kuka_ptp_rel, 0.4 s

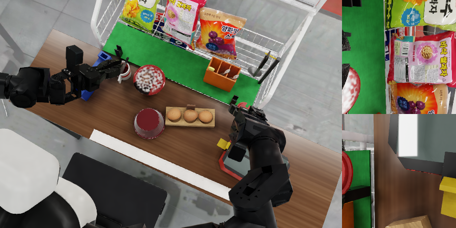R joints 63 -128 -25 -84 52 -17 6, 547 -412 112, 45 8 -89, -3 100 7, 57. L joints -61 53 -95 -118 93 -6 41, 515 56 171, 76 -38 -53, -27 -93 26, 15. Camera 175 -279 1249, 22 9 -97, 39 -92 0

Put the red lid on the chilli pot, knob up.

R: PTP_REL {A1 -6.13, A2 7.77, A3 -0.34, A4 -6.75, A5 -0.05, A6 0.38, A7 -2.78}
R: GRIP(46.0)
L: PTP_REL {A1 6.23, A2 0.66, A3 1.77, A4 0.59, A5 -0.97, A6 -7.89, A7 -7.31}
L: GRIP(15.7)
